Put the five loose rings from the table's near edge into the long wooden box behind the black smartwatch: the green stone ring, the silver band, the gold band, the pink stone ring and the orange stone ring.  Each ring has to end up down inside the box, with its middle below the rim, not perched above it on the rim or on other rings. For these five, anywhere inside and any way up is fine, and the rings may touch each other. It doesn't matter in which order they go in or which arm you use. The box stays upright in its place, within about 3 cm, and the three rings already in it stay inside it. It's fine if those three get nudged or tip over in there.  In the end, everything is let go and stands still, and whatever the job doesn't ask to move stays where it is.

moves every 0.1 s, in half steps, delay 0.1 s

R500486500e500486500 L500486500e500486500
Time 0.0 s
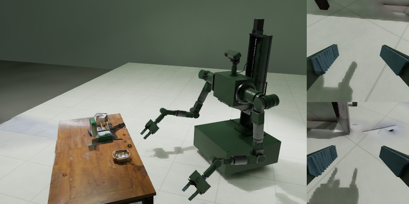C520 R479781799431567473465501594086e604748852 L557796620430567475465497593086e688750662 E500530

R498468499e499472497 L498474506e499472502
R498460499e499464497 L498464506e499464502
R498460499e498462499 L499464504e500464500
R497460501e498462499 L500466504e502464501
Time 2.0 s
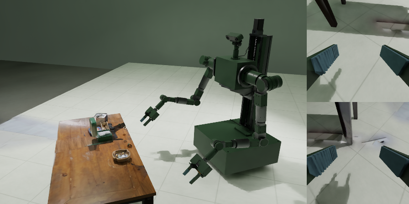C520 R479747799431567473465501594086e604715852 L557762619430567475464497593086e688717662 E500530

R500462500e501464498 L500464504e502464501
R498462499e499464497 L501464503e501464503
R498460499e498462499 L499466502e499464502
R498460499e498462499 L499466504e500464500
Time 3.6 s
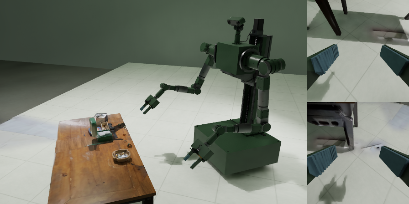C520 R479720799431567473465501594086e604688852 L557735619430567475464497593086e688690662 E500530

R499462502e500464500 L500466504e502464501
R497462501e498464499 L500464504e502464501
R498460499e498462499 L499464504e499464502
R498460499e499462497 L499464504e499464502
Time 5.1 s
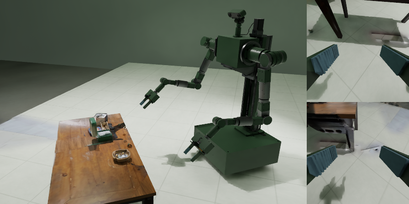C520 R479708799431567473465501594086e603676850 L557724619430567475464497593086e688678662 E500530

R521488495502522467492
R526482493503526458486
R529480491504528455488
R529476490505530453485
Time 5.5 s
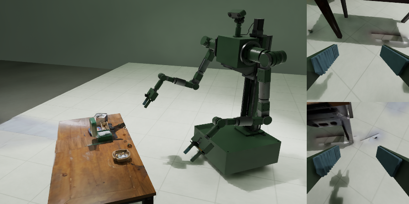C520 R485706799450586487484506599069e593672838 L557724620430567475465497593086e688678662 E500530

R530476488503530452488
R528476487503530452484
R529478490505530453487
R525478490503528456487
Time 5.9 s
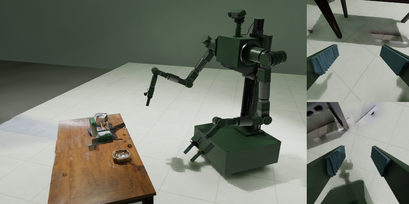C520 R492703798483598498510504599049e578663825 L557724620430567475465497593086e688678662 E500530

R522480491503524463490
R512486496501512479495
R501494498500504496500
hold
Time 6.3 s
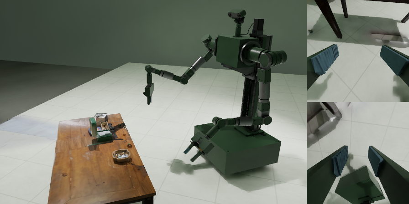C520 R494700796499600500521500598039e569656820 L557724620430567475465497593086e688678662 E500530

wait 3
B505501506
B510502511
B514504515
B518505519
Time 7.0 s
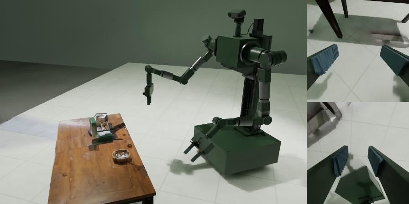C520 R494700795500600500521500598039e568656818 L557724618430567475464497593086e688678662 E500530

B519505520
B519505521
B519505521
B519505521
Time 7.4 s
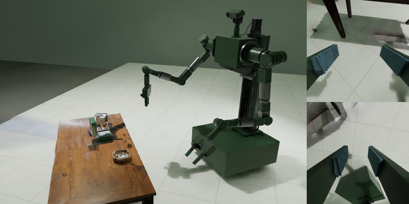C520 R489700785500600500517500599039e562656812 L559724611431567472460497592086e688678660 E500530

B519506521
B519506521
B519505521
B519505520
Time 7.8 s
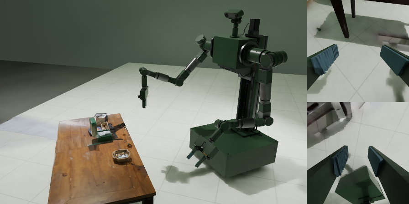C520 R484700775500600500513500599039e556656804 L561724604432567469457497590086e689678657 E500530

B519505520
B519505520
B520505521
B520505521
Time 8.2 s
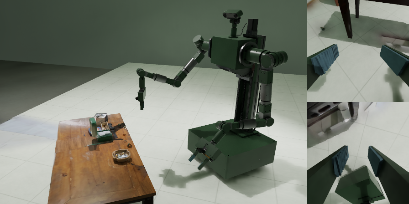C520 R480700764500600500509500600039e551656797 L564724597434567467453497588086e689678655 E500530

B520505521
B519505521
B519505521
B519505521
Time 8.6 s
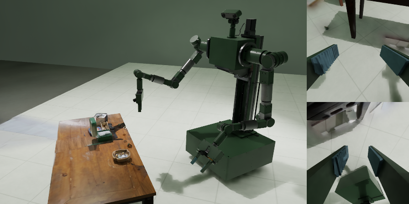C520 R475700752500600500505500600039e545656788 L567724589435567464449497586086e689678653 E500530

B519505521
B519505520
B519505520
B519505520
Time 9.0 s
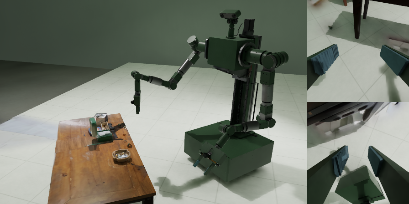C520 R472700743500600500501500600039e541656781 L569724583436567462446497584086e689678651 E500530

B519505521
B519505521
B520505521
B520505521
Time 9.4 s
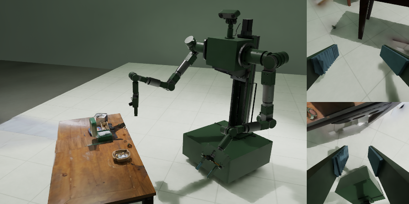C520 R469700732500600500498500600039e536656773 L572724576438567459443497582086e690678649 E500530

B520505521
B520505521
B519505521
B519505521
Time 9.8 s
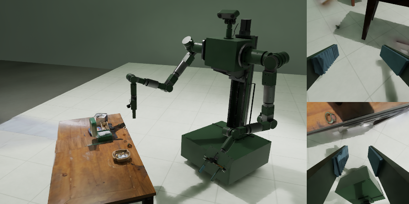C520 R467700721500600500494500600039e532656764 L576724569440567457440497580086e690678646 E500530

B519505520
B519505520
B519505520
B519505521
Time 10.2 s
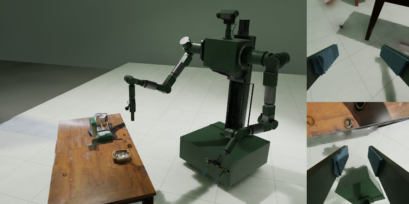C520 R465700710500600500490500599039e528656756 L580724562441567455437497578086e691678644 E500530

B519505521
B519505521
B520505521
B520505521
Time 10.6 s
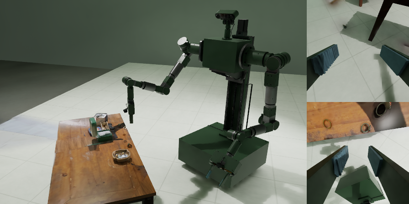C520 R463700698500600500485500599039e524656746 L584724555443567452434497575086e692678642 E500530

B520505521
B520505521
B519505521
B519505521
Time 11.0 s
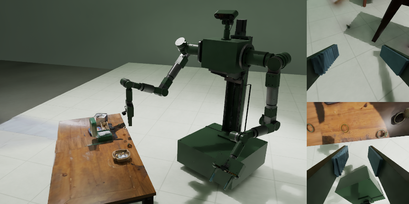C520 R462700688500600500482500598039e521656738 L588724549445567450431497572086e692678640 E500530

B519504520
B519504520
B519504521
B519505521
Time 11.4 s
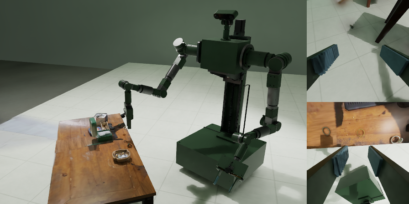C520 R461700677500600500478500598039e518656730 L592724543447567448428497570086e693678638 E500530

B519505521
B520505521
B520505521
B520504521
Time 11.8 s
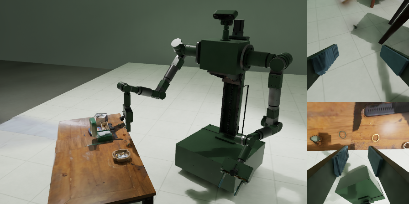C520 R460700665500600500474500597039e516656721 L597724537449567446425497567086e694678636 E500530

B515503515
B510502509
B505501505
hold
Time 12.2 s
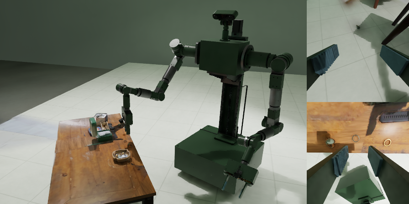C520 R460700657500600500471500596039e514656714 L601724533451567444424497564086e695678634 E500530

hold
hold
E282579
E282579
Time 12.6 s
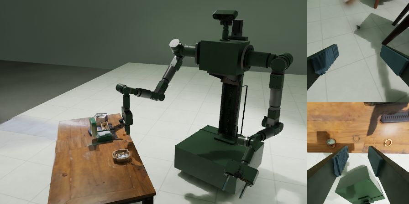C520 R460700656500600500471500596039e514656713 L601724533451567444423497564086e695678634 E495532

E326535
E396505
E467501
hold
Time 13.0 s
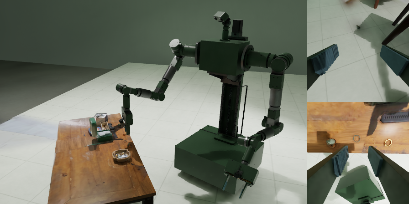C520 R460700656500600500471500596039e514656713 L601724533451567444423497564086e695678634 E457546

hold
hold
R494502497
R489506493
R483518488
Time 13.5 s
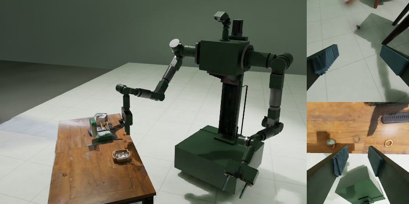C520 R460701656500600499471500596039e514656713 L601724533451567444423497564086e695678634 E457546

R478526484502502500500
R485524490
R494516497
R500508502
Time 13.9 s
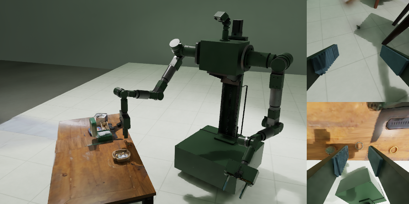C520 R457706653499600500472500596039e512654712 L601724533451567444423497564086e695678634 E457546

hold
hold
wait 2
R500512500
R500526500
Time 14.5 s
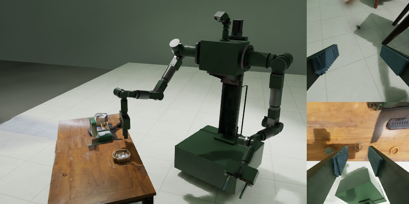C520 R456707653499600500472500596039e512654712 L601724533451567444423497564086e695678634 E457546

R502534500
R500538502
R500530502
R502520500
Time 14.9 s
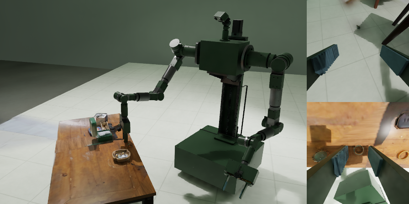C520 R456714654499600500472499596039e513655713 L601724533451567444423497564086e695678634 E457546

R502508500498500498461
R500502500498500500461
R498502500500500500477
R500500500500498500481
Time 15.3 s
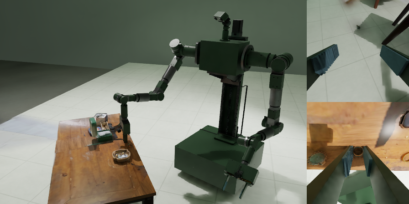C520 R456715653500600499472501596021e513656714 L601724533451567444423497564086e695678634 E456546

R500500500500498500481
R500500500500500500481
R500500500
hold
R500480500
R500460500
R483436526
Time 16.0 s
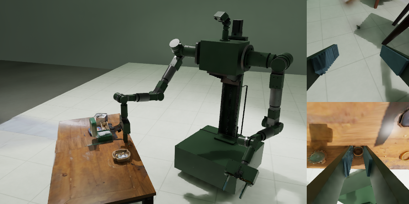C520 R457713654500600500472501596021e512656714 L601724533451567444423497564086e695678634 E456546

R466420553
R445448584
R430478605
R419490612
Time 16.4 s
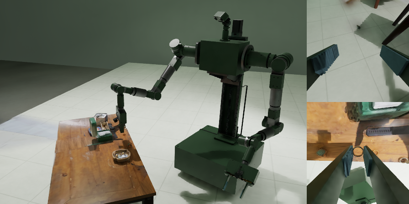C520 R448701666500600499471501596021e506655719 L602724533451567444423497564086e695678634 E456546

R418492604
R405494594502504500490
R396494585
R406504568
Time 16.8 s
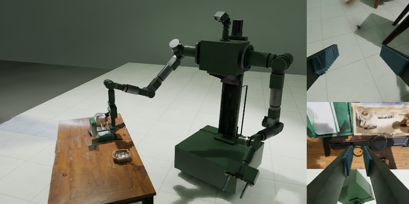C520 R430701688500600501472499596021e495655730 L602724533451567444423497564086e695678634 E456546

R411512557
R450514531
R487512507
R500508500
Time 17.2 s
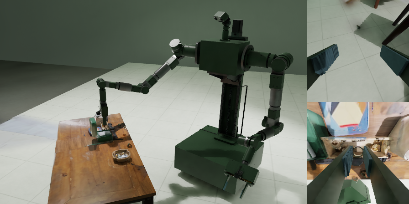C520 R415703698500600501473499596021e486650736 L602724533451567444423497564086e695678634 E456546

hold
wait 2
R500510504500498502490
R497522510498496502490
R499534508
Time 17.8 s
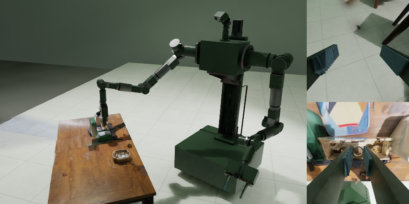C520 R415706698499600500471500596021e487650737 L602724533451567444423497564086e695678634 E456546

R500542502
R500534502
R502522500
R500510500500500500514
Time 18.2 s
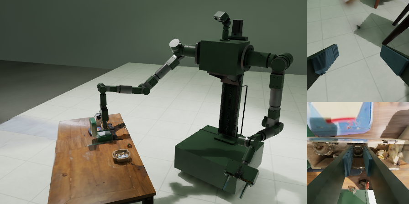C520 R415712699499600500471500596021e488652738 L602724533451567444423497564086e695678634 E456546

R500504500500500500511
R500500500500500500505
hold
hold
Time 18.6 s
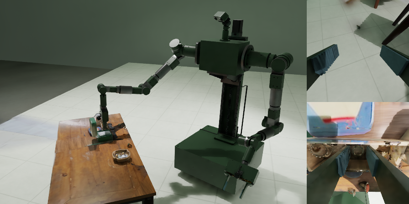C520 R415713699499600500471500596032e488652738 L602724533451567444423497564086e695678634 E456546

hold
R500472500
R500444500
R524438484
R549446473
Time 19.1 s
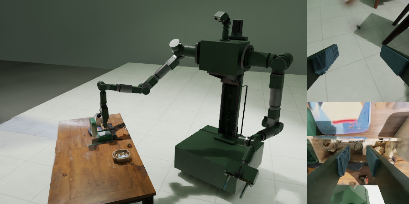C520 R416706698499600500472500596032e489652737 L602724533451567444423497564086e695678634 E456546

R581472455500500500504
R603494443
R611504440
R609504439500498498500
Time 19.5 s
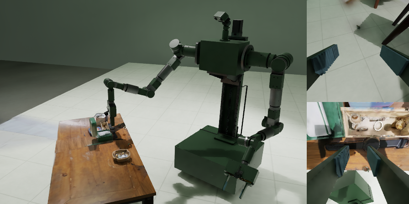C520 R436701687499600499472500596035e499658732 L601724533451567444423497564086e695678634 E456546

R596518448
R577528458
R543526478
R513520493
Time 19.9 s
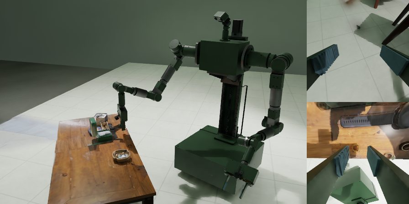C520 R452705678500600499471501596035e509662729 L602724533451567444423497564086e695678634 E456546

R500508500
hold
hold
hold
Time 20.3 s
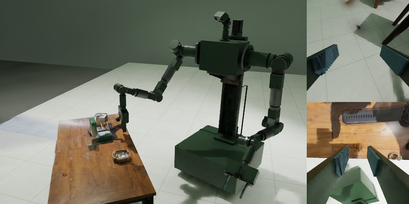C520 R452706678500600499471501596035e511663729 L602724533451567444423497564086e695678634 E456546

R502514500
R502526500
R504534502
R502538500502500500500
R502530500
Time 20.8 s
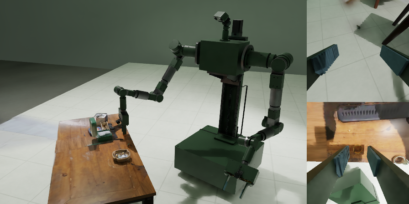C520 R452712678500600500471500596035e512664730 L602724533451567444423497564086e695678634 E456546

R502518500
R500510500500500500465
R500504500500500500465
R500502502500500500480
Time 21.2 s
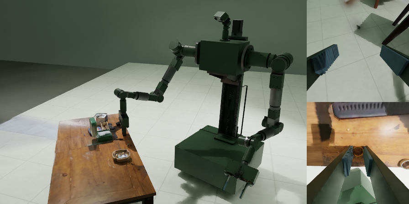C520 R452715678500600500471500596021e513664730 L602724533451567444423497564086e695678634 E456546

R500502500500500500481
R500500500500500500481
hold
R500482500
R500464500
R478438514
R455420523
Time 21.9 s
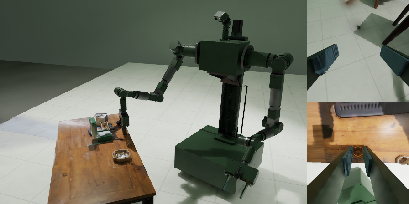C520 R452711679500600500471500596021e511664730 L602724533451567444423497564086e695678634 E456546

R421444542
R397474555
R386486564
R388490564
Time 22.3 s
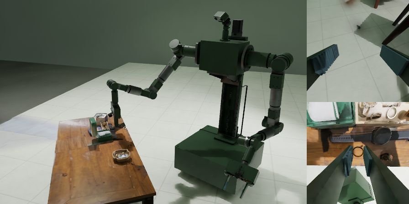C520 R435702688500600501471499596021e499658732 L602724533451567444423497564086e695678634 E456546

R401498555
R414508547
R453512527
R485512508
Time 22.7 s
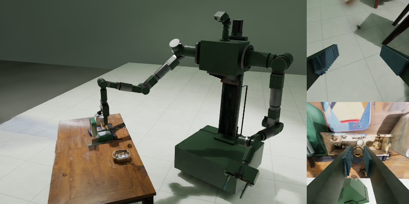C520 R416703698500600501471499596021e487651737 L602724533451567444423497564086e695678634 E456546

R500506500
hold
hold
hold
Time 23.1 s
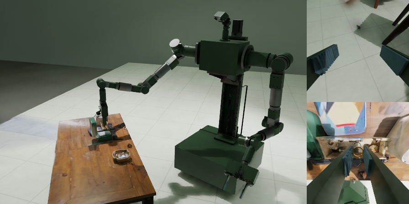C520 R415704699500600500472500596020e486650738 L602724533451567444423497564086e695678634 E456546

hold
R500510498
R500520496500502500490
R502530498
R500536500
R500528500
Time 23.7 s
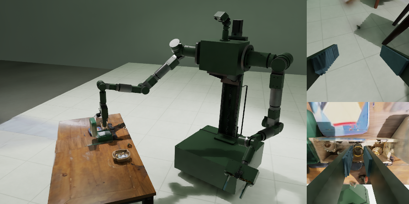C520 R415708699499600500472499596021e487651738 L602724533451567444423497564086e695678634 E456546

R500518500
R500510500500502500514
R502504500500502500511
R500500500500500500505
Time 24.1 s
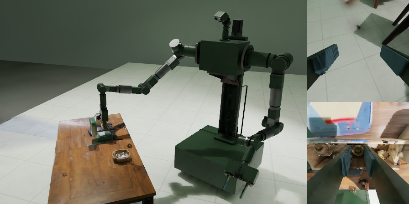C520 R415712699500600501473499596029e487651738 L602724533451567444423497564086e695678634 E456546

hold
hold
hold
R500474500
R500450500
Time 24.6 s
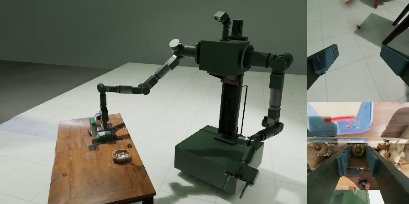C520 R416712699500600501473499596031e487652738 L602724533451567444423497564086e695678634 E456546

R513444507500508500500
R531450515500516500500
R544472521500544500500
R552492524500568500500
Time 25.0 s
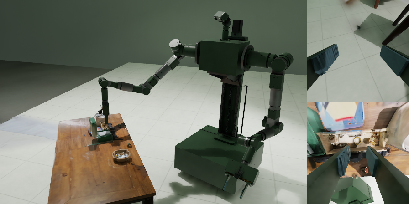C520 R419701701499600500484500599031e489653738 L602724533451567444423497564086e695678634 E456546

R556502524500574500507
R554502524500574500507
R554506524500574498500
R554506524500574500500
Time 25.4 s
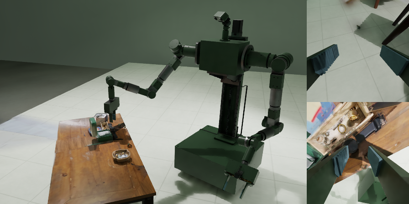C520 R430701706499600500540500592038e500660737 L602724533451567444423497564086e695678634 E456546

R548516519500558500500
R544528517498544500500
R527526511500522500500
R510520503
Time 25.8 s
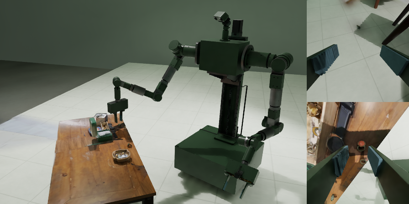C520 R440704710499600500572501569038e510665736 L602724533451567444423497564086e695678634 E456546

R500508500
hold
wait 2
R502516502498498498500
R503532506498494498500
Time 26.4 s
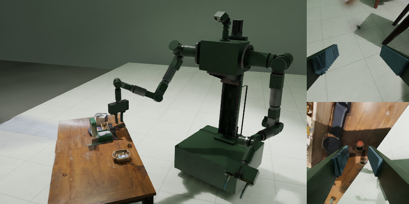C520 R440707710499600500573500569038e512666736 L602724533451567444423497564086e695678634 E456546

R503532506
R502526504
R502514500500500500462
R502506500500500500462
